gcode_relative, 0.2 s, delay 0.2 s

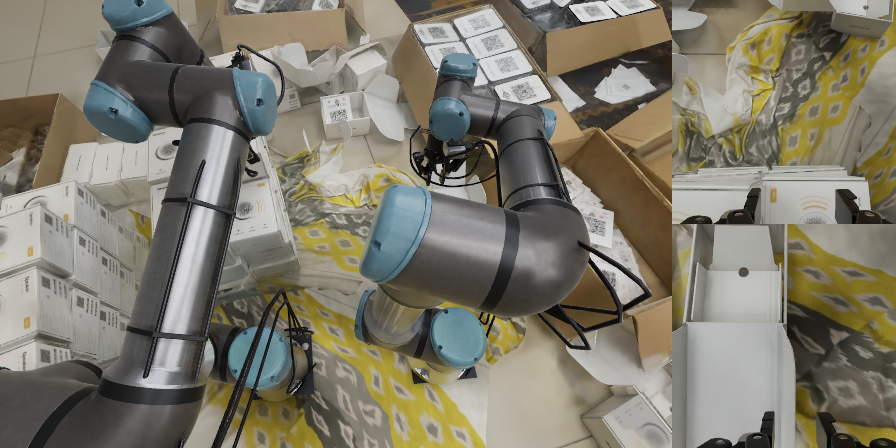R 412 -253 172, -23 0 -97, 2 100 -1, 33. L 372 181 409, 4 -25 -97, -99 -16 0, 56. Camera -111 41 973, 46 -2 -89, -9 -100 -2

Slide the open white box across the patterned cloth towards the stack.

T1 G91 G1 X-1.5 Y-0.5 Z-6.2 A0.0 B0.1 C0.2 S0.0
T2 G91 G1 X0.2 Y0.0 Z0.3 A0.0 B0.0 C0.0 S56.0
